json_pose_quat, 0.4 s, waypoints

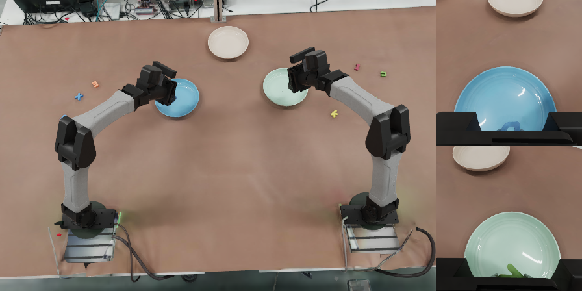R 519 -291 92, 62 31 -72, 44 -90 0, 36. L 481 224 80, 57 -40 -72, -56 -83 1, 26. Camera -106 6 1023, 36 2 -93, -1 -100 -3
{"right": {"position": [0.519, -0.291, 0.092], "rotation": [0.087, -0.902, -0.210, -0.366], "gripper": 0.036}, "left": {"position": [0.481, 0.224, 0.080], "rotation": [0.115, 0.887, -0.267, 0.359], "gripper": 0.026}}

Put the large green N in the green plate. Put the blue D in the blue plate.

{"right": {"position": [0.522, -0.290, 0.079], "rotation": [0.083, -0.903, -0.193, -0.375], "gripper": 0.034}, "left": {"position": [0.486, 0.228, 0.080], "rotation": [0.107, 0.887, -0.254, 0.371], "gripper": 0.024}}
